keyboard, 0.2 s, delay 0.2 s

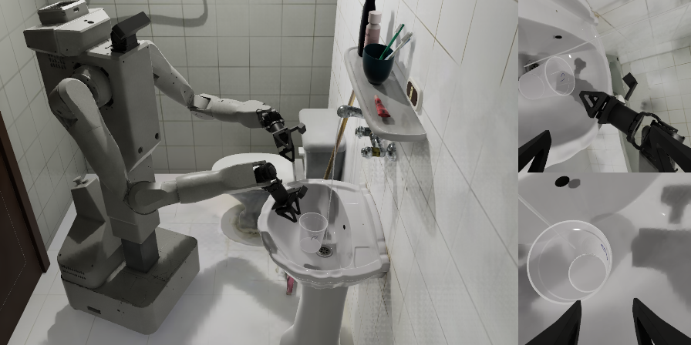R 138 1190 1450, 56 81 -17, -38 6 -92, 45. L 124 1050 1671, 36 30 -88, -21 -89 -39, 89. Camera 1368, 0 56 83, 100 0 0

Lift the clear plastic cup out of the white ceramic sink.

R> d2 f4 w2 x1 L> r1 s2 k1
